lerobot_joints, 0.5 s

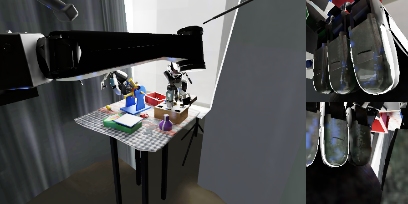R joints -16 -67 76 -30 -19 -25, 510 -156 73, -25 67 -70, -97 -21 15, 15, tips 52 93 64, 58 55 70, 21 78 1, 33 77 -15, 45 76 -30. L joints 20 -60 80 -52 15 81, 480 155 90, -26 -78 -56, 96 -17 -21, 13, tips 28 -99 67, 31 -62 74, 12 -85 1, 27 -83 -11, 43 -81 -24. Camera -200 -564 416, 75 55 -37, 59 -81 0
{"right_j1.pos": -15.9, "right_j2.pos": -66.6, "right_j3.pos": 76.0, "right_j4.pos": -29.5, "right_j5.pos": -18.5, "right_j6.pos": -24.5, "right_grip.pos": 16, "right_thumb_x.pos": 52.4, "right_thumb_y.pos": 93.3, "right_thumb_z.pos": 64.0, "right_index_x.pos": 57.6, "right_index_y.pos": 54.9, "right_index_z.pos": 70.5, "right_middle_x.pos": 21.4, "right_middle_y.pos": 78.4, "right_middle_z.pos": 1.3, "right_ring_x.pos": 33.1, "right_ring_y.pos": 76.6, "right_ring_z.pos": -14.6, "right_little_x.pos": 45.5, "right_little_y.pos": 76.0, "right_little_z.pos": -30.3, "left_j1.pos": 19.8, "left_j2.pos": -60.2, "left_j3.pos": 80.4, "left_j4.pos": -51.8, "left_j5.pos": 15.2, "left_j6.pos": 81.3, "left_grip.pos": 13, "left_thumb_x.pos": 28.4, "left_thumb_y.pos": -98.8, "left_thumb_z.pos": 67.2, "left_index_x.pos": 30.7, "left_index_y.pos": -62.0, "left_index_z.pos": 73.7, "left_middle_x.pos": 11.7, "left_middle_y.pos": -84.8, "left_middle_z.pos": 1.2, "left_ring_x.pos": 27.5, "left_ring_y.pos": -83.1, "left_ring_z.pos": -11.3, "left_little_x.pos": 43.3, "left_little_y.pos": -81.3, "left_little_z.pos": -23.8}

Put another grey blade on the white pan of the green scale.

{"right_j1.pos": -6.1, "right_j2.pos": -64.3, "right_j3.pos": 73.8, "right_j4.pos": -20.2, "right_j5.pos": -28.0, "right_j6.pos": -36.2, "right_grip.pos": 0, "right_thumb_x.pos": 52.4, "right_thumb_y.pos": 93.0, "right_thumb_z.pos": 63.9, "right_index_x.pos": 57.7, "right_index_y.pos": 54.4, "right_index_z.pos": 70.7, "right_middle_x.pos": 21.4, "right_middle_y.pos": 78.4, "right_middle_z.pos": 1.3, "right_ring_x.pos": 33.1, "right_ring_y.pos": 76.6, "right_ring_z.pos": -14.6, "right_little_x.pos": 45.5, "right_little_y.pos": 76.0, "right_little_z.pos": -30.3, "left_j1.pos": 19.7, "left_j2.pos": -59.5, "left_j3.pos": 79.3, "left_j4.pos": -49.8, "left_j5.pos": 13.8, "left_j6.pos": 79.1, "left_grip.pos": 0, "left_thumb_x.pos": 28.4, "left_thumb_y.pos": -98.8, "left_thumb_z.pos": 67.2, "left_index_x.pos": 30.7, "left_index_y.pos": -62.4, "left_index_z.pos": 73.5, "left_middle_x.pos": 11.7, "left_middle_y.pos": -84.8, "left_middle_z.pos": 1.1, "left_ring_x.pos": 27.5, "left_ring_y.pos": -83.1, "left_ring_z.pos": -11.3, "left_little_x.pos": 43.3, "left_little_y.pos": -81.2, "left_little_z.pos": -23.8}
